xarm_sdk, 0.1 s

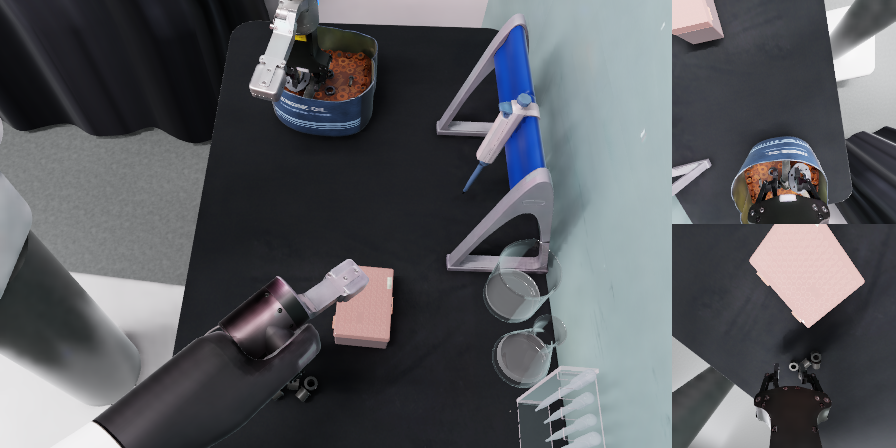R 424 -63 50, -3 12 -99, 73 -67 -11, 38. L 401 396 132, 2 6 -100, -99 16 -1, 31. Camera 533 -286 888, -6 48 -88, 99 12 0
right.set_servo_cartesian([424.3, -63.1, 49.7, -173.8, -3.9, 47.0])
right.set_gripper_position(468)
left.set_servo_cartesian([401.4, 396.4, 132.4, -179.7, 3.4, -99.2])
left.set_gripper_position(375)

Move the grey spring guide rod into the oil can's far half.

right.set_servo_cartesian([473.8, -81.9, 58.4, -179.5, 9.3, 46.7])
right.set_gripper_position(333)
left.set_servo_cartesian([400.7, 397.1, 131.8, -179.9, 3.5, -99.2])
left.set_gripper_position(361)
